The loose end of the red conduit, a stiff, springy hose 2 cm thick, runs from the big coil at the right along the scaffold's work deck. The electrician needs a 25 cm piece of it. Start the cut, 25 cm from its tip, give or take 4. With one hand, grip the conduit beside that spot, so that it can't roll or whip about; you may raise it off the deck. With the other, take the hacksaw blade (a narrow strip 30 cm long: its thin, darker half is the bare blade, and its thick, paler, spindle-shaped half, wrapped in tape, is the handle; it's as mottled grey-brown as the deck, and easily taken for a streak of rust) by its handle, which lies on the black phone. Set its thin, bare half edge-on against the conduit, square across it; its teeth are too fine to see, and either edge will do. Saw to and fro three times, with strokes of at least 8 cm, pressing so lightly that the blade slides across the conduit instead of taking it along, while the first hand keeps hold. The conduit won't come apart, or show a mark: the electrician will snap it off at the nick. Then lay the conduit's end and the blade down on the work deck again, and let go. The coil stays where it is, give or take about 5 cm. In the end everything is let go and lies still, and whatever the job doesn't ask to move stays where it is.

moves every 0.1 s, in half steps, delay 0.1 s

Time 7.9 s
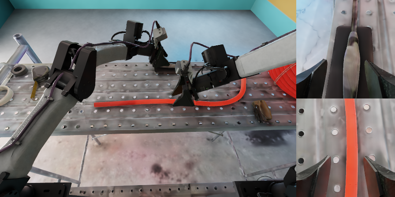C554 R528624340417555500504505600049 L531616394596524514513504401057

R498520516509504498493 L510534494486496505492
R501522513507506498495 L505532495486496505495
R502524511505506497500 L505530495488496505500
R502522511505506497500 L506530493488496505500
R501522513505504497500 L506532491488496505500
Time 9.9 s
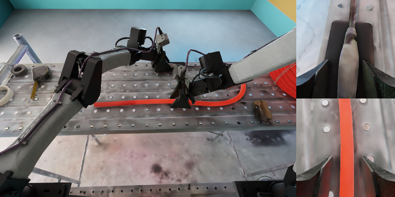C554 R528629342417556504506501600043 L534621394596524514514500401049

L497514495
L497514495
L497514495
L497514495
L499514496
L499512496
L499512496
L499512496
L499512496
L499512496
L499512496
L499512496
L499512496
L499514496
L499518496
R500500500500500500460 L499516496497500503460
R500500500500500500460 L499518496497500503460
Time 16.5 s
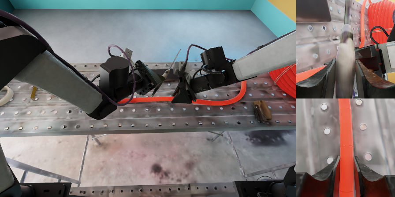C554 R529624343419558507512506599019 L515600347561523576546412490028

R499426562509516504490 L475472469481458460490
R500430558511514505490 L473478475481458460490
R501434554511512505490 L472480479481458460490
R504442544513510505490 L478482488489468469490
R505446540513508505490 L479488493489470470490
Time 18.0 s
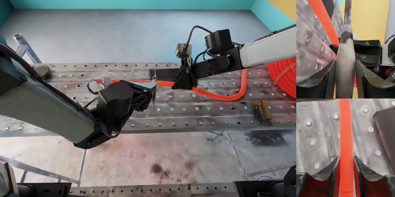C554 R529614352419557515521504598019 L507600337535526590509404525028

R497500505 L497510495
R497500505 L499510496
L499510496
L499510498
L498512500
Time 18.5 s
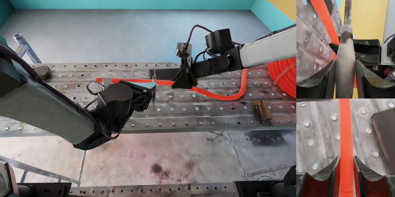C554 R529614353419556516521502598019 L507599337535525590508403524028

R500504500 L498514500
R499504498 L500510500
R499504498 L500506500
R499506498
R499506496
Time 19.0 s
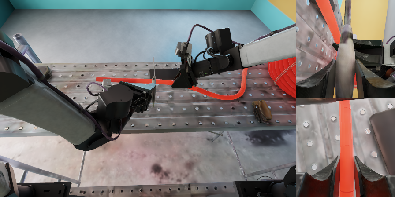C554 R529614354419556517521501598019 L507601337534526590509403524028

R499506496 L503510495496506491490
R501506496 L505516489494512482490
R499506496 L505526487494512484490
R499506496 L509526488495512486490
R501506496 L508508475498508489490
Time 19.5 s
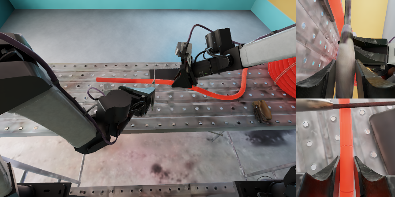C554 R529614354419556517521501598019 L507605335537525589504403526028

R499506496 L506502458498510493490
R499504496 L500498434497508497490
R501504496 L500492416496508499490
L500486409496506501490
L496482408496504501490
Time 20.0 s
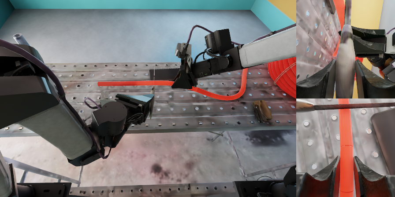C554 R529614353419556516520502598019 L507604324541524588502403525028

L492482414
L484486424
L482490438497494503490
L479494452497492505490
L483502492497492505490
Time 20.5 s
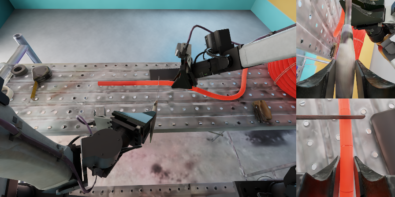C554 R529614353419556516520501598019 L507600307544523587501403525028

L487508528497492505490
L493518562497494505490
L502522583497496505490
L518518585
L530516581500510502490
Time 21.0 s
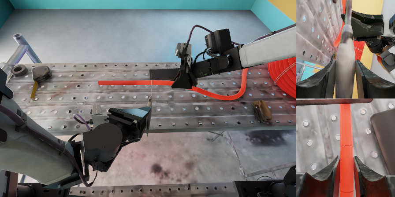C554 R529614354419556516520501598019 L504603318537525590500404527028

L532514580501512502490
L532514578501514502490
L531512567501514504490
L529510557499514504490
L523502516499514504490
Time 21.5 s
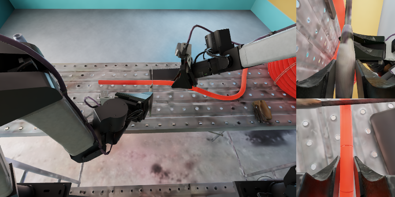C554 R529614354419556516520501598019 L506606333537524590500404526028

L519498480499512504490
L510496443499510506490
L503490420499508506490
L498484407499508504490
L496482406497506503490
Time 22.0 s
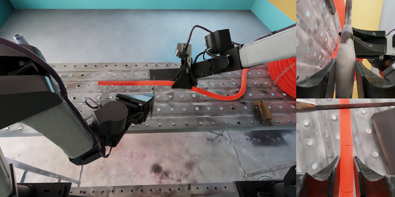C554 R529614353419556516520502598019 L507605325541524588502403525028

L491484411
L487484417
L483488434497494503490
L480492448497492503490
L482502491497490505490
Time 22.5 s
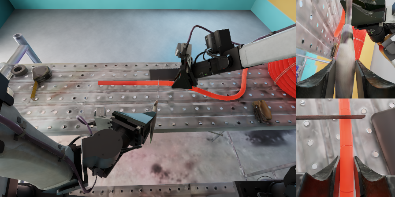C554 R529614353419556516520502598019 L507601307545523586502403525028

L485508527497492505490
L493516564497494505490
L502520583497496505490
L520520585
L531514582500510502490
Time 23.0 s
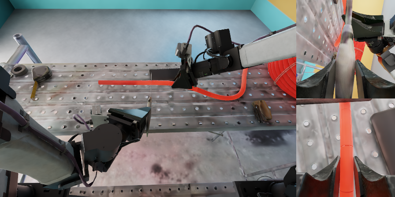C554 R529614353419556516520502598019 L503604318537525590500404527028

L532514580500512502490
L530514577501514502490
L531512567501514502490
L529512557501514504490
L523504516499514504490
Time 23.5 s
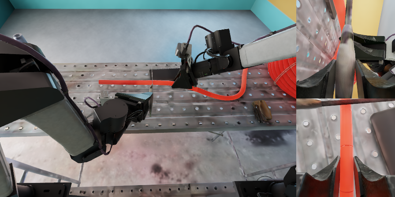C554 R529614354419556516521502598019 L506606333537524590500404526028

L517498480499512504490
L510492443499510504490
L503488418499508504490
R498496501 L500482405499508504490
R497496505 L498480407498506501490
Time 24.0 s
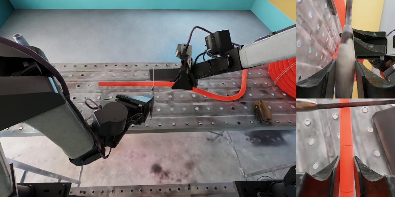C554 R529615353419557515520503598019 L506606324540524588502403526028

R497496505 L492480414
R499494506 L487482419
R499496506 L483486434497494503490
R499496506 L482490448497492503490
R499496506 L483500492497490503490
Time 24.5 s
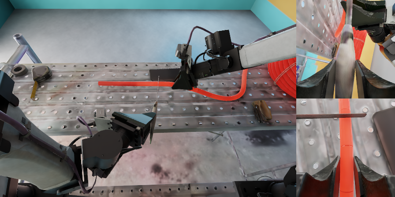C554 R529615353419556515520503598019 L507602307545523586502403525028

R499496504 L485508527497492505490
R499496504 L493514564499494506490
R499496504 L500520584499496506490
R499496504 L518520585
R497496503 L531512582500510500490
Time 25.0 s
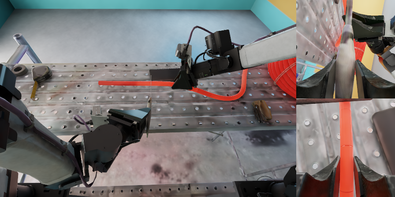C554 R529615353419556516520502598019 L503604317537525590501404527029

R499496504 L532512580500512500490
R497496503 L532512578500512502490
L531510567500514502490
L529512557499514504490
L523508516499514504490
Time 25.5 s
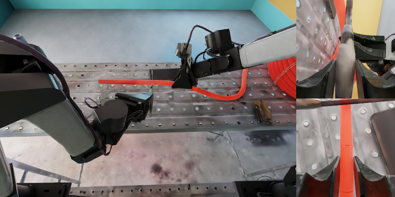C554 R529614354419556516521502598019 L506606333537524590499404526029

L519504482499512506490
L511498445499510506490
L505492419499510506490
L500488405499508506490
L498486407497506503490
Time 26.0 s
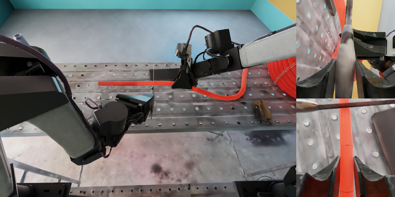C554 R529614353419557516520502598019 L506606325540524589501403525029

L495486420
L489488436
L488492450497498503490
L485470461497496505490
L485448468497496505490
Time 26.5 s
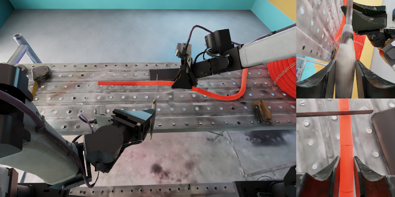C554 R529614353419556516520502598019 L507602311543523587502403525029

L486454480497496505490
L485482492496494507490
L484524500494494517490
L488530499494496515490
L492520500495498511490
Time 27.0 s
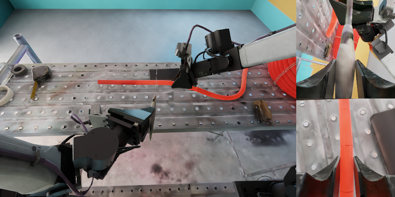C554 R529614354419556516520501598019 L506595308542522588499403525029

L494514499496498507490
L496512499496500507490
L498504500
R501502496
R501502496 L502492500
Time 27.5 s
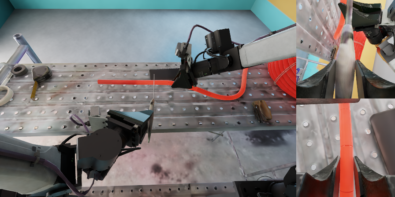C554 R529614354419556516520501598019 L505598308541526588504404527029

R502502499 L502490500
R503502497 L502492500
R501502496 L502494500
R501502496 L502496500
R501502496
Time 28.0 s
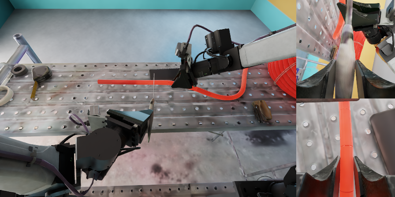C554 R529614354419556516520501598019 L505597308541526588503404527029

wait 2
R501502496 L499496506505504505490
R501504494 L495496511507508512490
R499506485498498500490 L491498518515516524490
R499508477498496500490 L486498525519520533490
R499512469498492500490 L481506528523526541490
R502516459498490500490 L481506528525532541490
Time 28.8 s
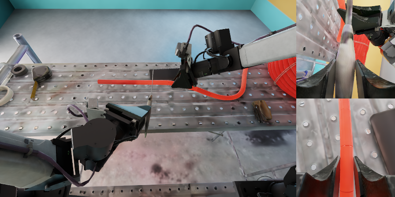C554 R529614353419556516520501598019 L502597313542526587517404521029

R499522452498486500490 L480508532526534544490
R498528448498484500490 L479506534529536542490
R496534450498482500490 L480502538531538541490
R496538450498482500490 L477504542533540541490
R496544456498482500490 L476508546533542541490
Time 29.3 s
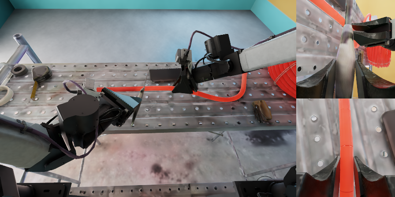C554 R529617348418556511514500599019 L493599324545528585543410507029

R496550458496482499490 L478514548533542541490
R497556462496486501490 L479516552533544541490
R497566462492488500490 L483510560536544540490
R498564465490490500490 L500496543532538528490
R499562469490492498490 L498498543532536528490
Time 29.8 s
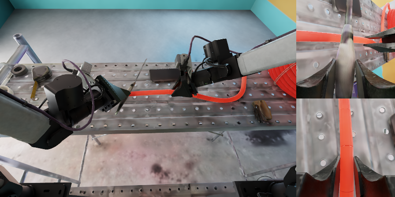C554 R528620346417555508508498600019 L483604336551530580563423488029

R501558471492494498490 L486506548532536530490
R503556472490494498490 L490508543527530525490
R503554470490494498490 L477514550526530527490
R503550470490496498490 L478520548527534531490
R505548470490496498490 L486518540522530526490
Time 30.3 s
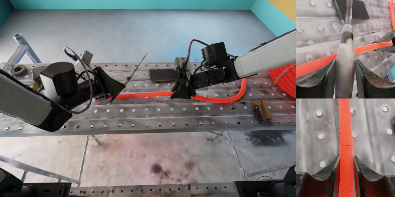C554 R527622346417555508508497600019 L479604345558527577571436469029

R505548470488496497490 L473528545521528530490
R505548470489496495490 L471536544522532534490
R505542470489496495490 L479536536518528529490
R508530477491498496490 L470540540519528531490
R508518485491500496490 L468546539521532534490
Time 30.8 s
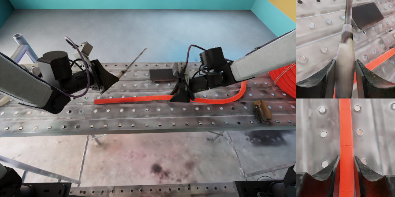C554 R527626343417555505505498600019 L472606355561527574576453454029

R507512489492502498490 L459552548524536537490
R505510489493502496490 L451556550525536539490
R504508491493502496490 L456560537525538539490
R504506493495502497490 L465560524524538537490
R505506495495502497490 L477554511520532529490
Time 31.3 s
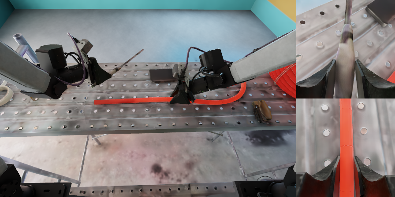C554 R527627343417555505505499600019 L462612366566530569575479437029

R505506497 L481552503516528527490
R503504497 L485548503513526522490
R503504497 L485546504512524519490
R503504497 L489540503509520515490
R502504499 L493540496504516509490
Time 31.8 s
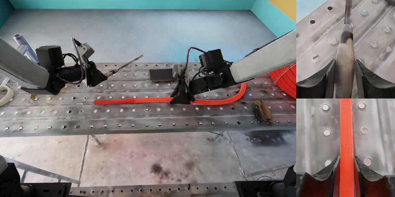C554 R527627342417555504505500600019 L458616368569533565570495429029

R502504499 L495538495501514504490
L493538496499512504490
L490538498500510502490
L492538498500510502490
L497534497500508500490
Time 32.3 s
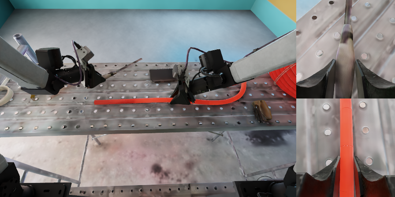C554 R527627342417555504505500600019 L456619368569534563568498427029

L500528498500508500490
L502520499500508500490
L502518500500508500490
L502518500500508500490
L504518499500508498490
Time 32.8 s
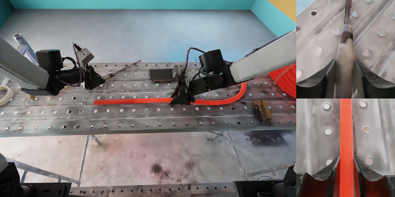C554 R527627342417556504505501600019 L456621368570534563567499426028

L503518497498506500490
L501514494
hold
hold
hold
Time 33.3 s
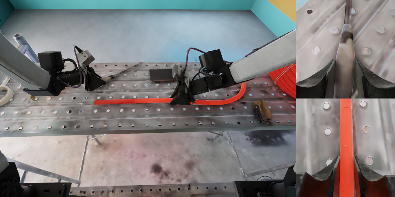C554 R527627342417556504505501600019 L456623367572534561565498424028

hold
hold
R500498502500500500528 L500502500500500500525
R500498502500500500528 L500500500500500500525
R500492502501500502525 L500494500500500500523
R497484505 L500488500
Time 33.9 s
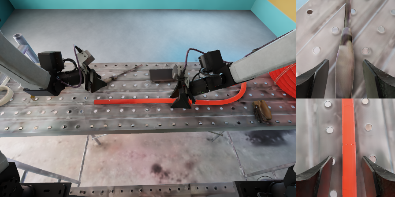C554 R528628341418557503506503600046 L456623367572534561565498424052

R496458507505504503500 L500468500
R495434511505510503500 L498448500
R492418517507524504512 L494418499
R489404528513534505512 L490386500506500499500
R485408535516542504518 L483372492508500500500
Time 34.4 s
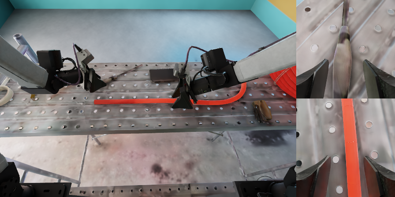C554 R530623340420559508516508598057 L455618366572536560565496424052

R478416546517544504511 L480382483
R480428547519536507507 L484416480
R483432552519534507511 L484436473
R485436552521532507511 L484448471
R482434549523530508507 L482446473
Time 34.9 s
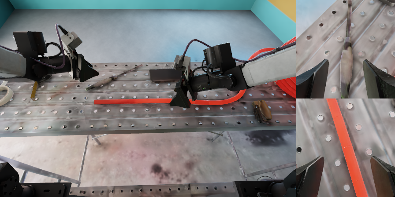C554 R529619342426563524538509592078 L451604364571535561566497425052

R481432545523526508500 L483442475
R484434541524518510500 L492452482
R483434543524516510510 L496458483
R483436543524514510510 L496462483
R481436543524514510506 L494460484
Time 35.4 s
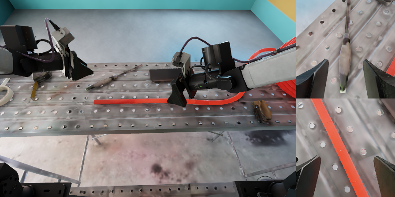C554 R529618344431564533549508587086 L448600362571536560566495425052

R479434542526514511500 L492456484506502499500
R479432544527514509500 L494456484506502499500
R479430544527514509500 L494458484506502499500
R479430542526512511500 L496462485
R482428541528508511500 L499466487
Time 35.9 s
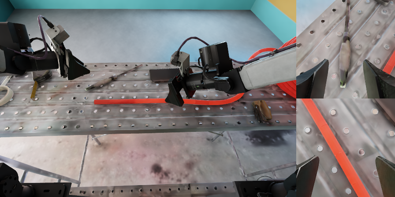C554 R528618345435566538556508583086 L446597360572535561566496425052

R482426541528504513500 L503470488
R480428538528502513500 L504472491
R481428536528500513500 L504472491
R481428536528500511500 L504472493
R482434533526500511500 L504476493
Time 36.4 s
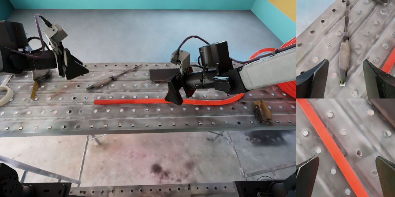C554 R528615347435563542558506581086 L446594360572534561566497425052

R484452525520500509500 L503490495
R489474518513500505500 L501504494
R493488511506500501500 L501510494
R497496505 L501510494
R497498503 L501508496
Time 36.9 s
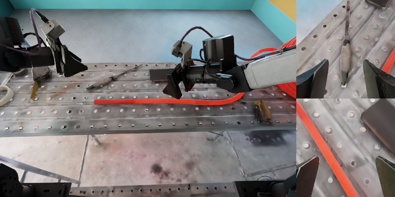C554 R526609350432557547558501582086 L446592359572533561565498424052

L501508496
L501506496
L500506498
R502504499 L500504498
R502506499
